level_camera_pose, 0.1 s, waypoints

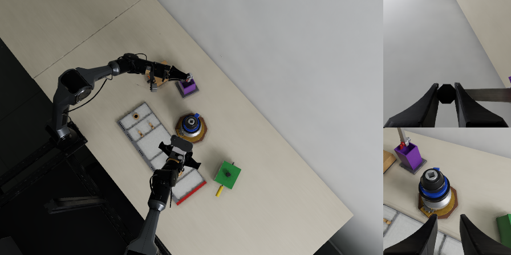R -16 1174 167, 33 75 58, 87 0 -49, 27. L -29 1188 447, 96 15 -23, -11 98 16, 20. Camera 1387, 0 98 20, 100 0 0
R496793292533575558587500451027 L493797362596515477489598516020

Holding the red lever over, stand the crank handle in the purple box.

R496793292532575559588500452028 L490798360596515476488598516010
